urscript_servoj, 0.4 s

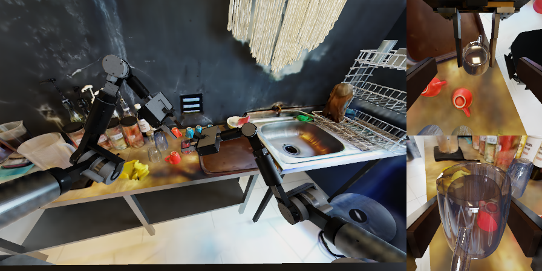R joints 148 -101 -108 -69 60 80 -41, 610 80 163, 16 89 -42, 98 -18 0, 47. L joints -154 -99 118 -84 -64 114 32, 616 113 244, -10 -56 -82, -98 18 0, 74. Torso joints 489. Base. Head 0 38. Camera 129 0 595, 79 0 -61, -1 -100 0
servoj([2.5815, -1.7600, -1.8854, -1.2035, 1.0490, 1.3933, -0.7229]) # right
rq_move(93) # right
servoj([-2.6813, -1.7261, 2.0635, -1.4711, -1.1193, 1.9897, 0.5650]) # left
rq_move(0) # left
set_torso([0.489])
set_base([0.000, 0.000, 0.0000])
set_head([0.0004, 0.6617])

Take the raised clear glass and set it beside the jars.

servoj([2.5825, -1.7593, -1.8861, -1.2042, 1.0506, 1.3927, -0.7232]) # right
rq_move(242) # right
servoj([-2.6726, -1.7275, 2.0693, -1.4757, -1.1135, 1.9849, 0.5657]) # left
set_head([0.0003, 0.6596])
